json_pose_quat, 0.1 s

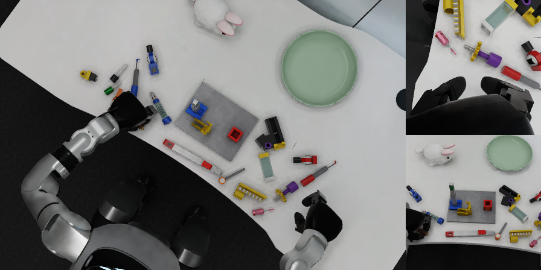R 288 -282 69, 1 34 -94, 100 -2 0, 20, tips -10 61 133, -10 90 131, -47 33 64. L 275 184 8, -9 -16 -98, 86 -51 0, 15, tips 4 70 123, 6 92 129, 44 39 55. Camera 242 -26 1392, 6 4 -100, 50 -87 0
{"right": {"position": [0.288, -0.282, 0.069], "rotation": [0.118, -0.703, -0.690, -0.124], "gripper": 0.020, "thumb": [-0.010, 0.061, 0.133], "index": [-0.010, 0.090, 0.131], "middle": [-0.047, 0.033, 0.064]}, "left": {"position": [0.275, 0.184, 0.008], "rotation": [0.046, 0.866, 0.491, -0.078], "gripper": 0.015, "thumb": [0.004, 0.070, 0.123], "index": [0.006, 0.092, 0.129], "middle": [0.044, 0.039, 0.055]}}

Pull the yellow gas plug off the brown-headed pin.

{"right": {"rotation": [0.118, -0.702, -0.691, -0.124], "gripper": 0.018, "index": [-0.011, 0.091, 0.131]}, "left": {"rotation": [0.046, 0.867, 0.490, -0.077], "gripper": 0.000}}
